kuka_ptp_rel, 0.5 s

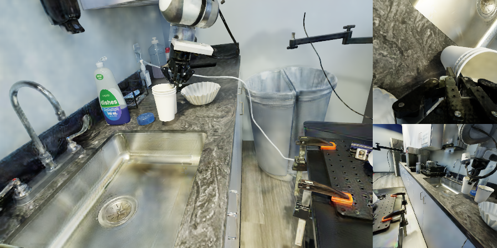R joints -16 23 -1 -110 26 139 7, 642 -148 132, 23 24 -94, 66 67 33, 7. Camera 286 534 391, 39 -79 -47, -92 -36 -15

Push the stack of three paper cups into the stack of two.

PTP_REL {A1 0.34, A2 -1.68, A3 -2.00, A4 12.65, A5 -9.70, A6 -15.71, A7 8.54}
GRIP(6.7)
